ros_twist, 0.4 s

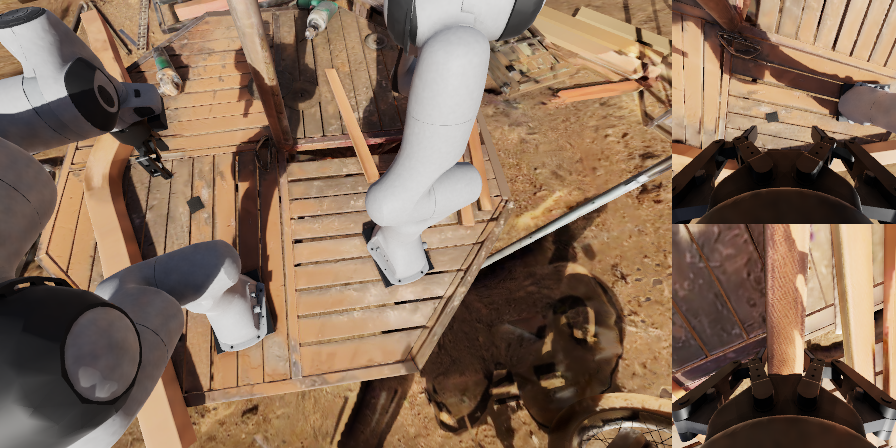R 368 -563 43, -1 -2 -100, -60 -80 2, 53. L 324 269 307, -3 0 -100, -100 0 3, 85. Camera -181 1 864, 33 -12 -94, -35 -94 0

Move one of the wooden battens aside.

right_twist: {linear: {x: 0.000, y: 0.001, z: -0.002}, angular: {x: 0.00, y: 0.00, z: 0.00}}
right_gripper: {position: 0.013}
left_twist: {linear: {x: 0.000, y: 0.000, z: 0.000}, angular: {x: 0.00, y: 0.00, z: 0.00}}
left_gripper: {position: 0.085}
